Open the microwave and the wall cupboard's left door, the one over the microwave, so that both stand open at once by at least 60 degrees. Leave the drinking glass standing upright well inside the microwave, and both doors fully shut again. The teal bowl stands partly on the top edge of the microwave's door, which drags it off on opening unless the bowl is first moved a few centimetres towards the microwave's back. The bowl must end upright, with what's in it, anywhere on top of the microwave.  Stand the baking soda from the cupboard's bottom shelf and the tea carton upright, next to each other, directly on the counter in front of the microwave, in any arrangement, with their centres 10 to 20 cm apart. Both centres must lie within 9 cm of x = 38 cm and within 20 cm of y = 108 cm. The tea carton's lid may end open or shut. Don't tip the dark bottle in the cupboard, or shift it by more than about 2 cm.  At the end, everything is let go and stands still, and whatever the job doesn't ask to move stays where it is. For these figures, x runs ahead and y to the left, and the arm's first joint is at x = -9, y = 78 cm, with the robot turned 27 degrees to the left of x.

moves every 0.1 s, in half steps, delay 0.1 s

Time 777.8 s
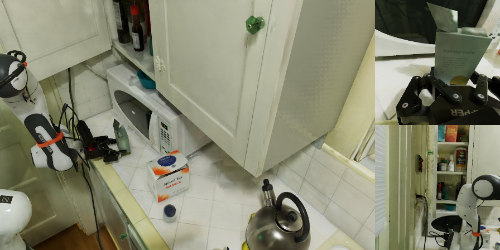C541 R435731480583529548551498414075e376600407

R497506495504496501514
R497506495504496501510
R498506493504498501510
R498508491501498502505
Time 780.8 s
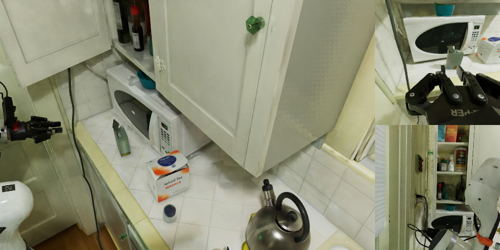C541 R378692470586526543544503410026e362582378

R365372529493516494491
R365376530493518494484
R364380534491518493492
R388372535491518493489
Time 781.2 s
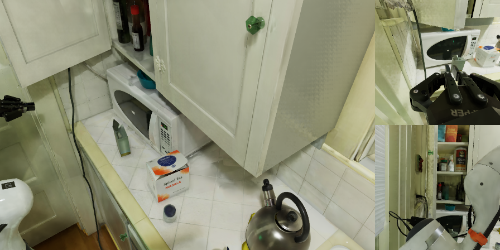C541 R357670476588523541541505409007e358582375

R414362534489518495495
R475356524488516497500
R523352513487514501500
R565390483487510503500
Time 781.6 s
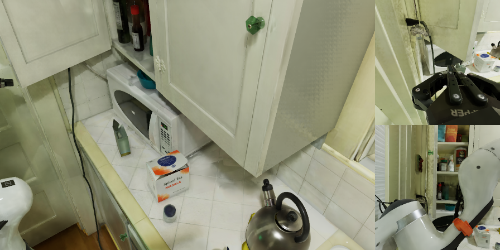C541 R345649482590521538538504407000e356583376

R594422456488506505500
R611458431488502507500
R618484419487496509500
R629500412487494511500
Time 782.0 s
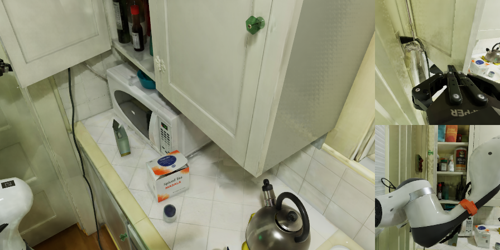C541 R356635480591523534535503406000e362579368

R642504403487492511500
R652506404489492511500
R655506407488490513500
R659504416490490512500
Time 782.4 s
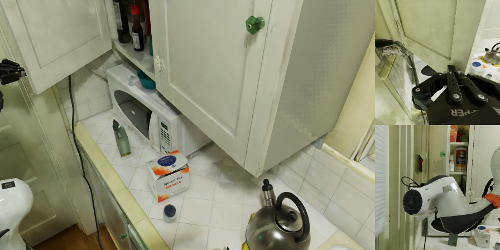C541 R376635471589528535536502407000e375576351

R658502426491488510500
R658502441491488510500
R657500451491488510500
R656500463492488508500
